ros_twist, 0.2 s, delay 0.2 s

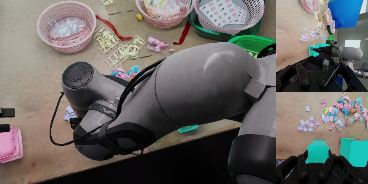R 379 42 81, 0 0 -100, 1 -100 0, 74. L 395 244 257, 0 -87 -49, 0 -49 87, 88. Camera 67 -2 955, 41 -12 -90, -27 -96 0

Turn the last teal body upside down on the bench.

right_twist: {linear: {x: -0.001, y: -0.007, z: -0.006}, angular: {x: 0.00, y: 0.00, z: 0.00}}
right_gripper: {position: 0.034}
left_twist: {linear: {x: 0.000, y: 0.000, z: 0.000}, angular: {x: 0.00, y: 0.00, z: 0.00}}
left_gripper: {position: 0.088}
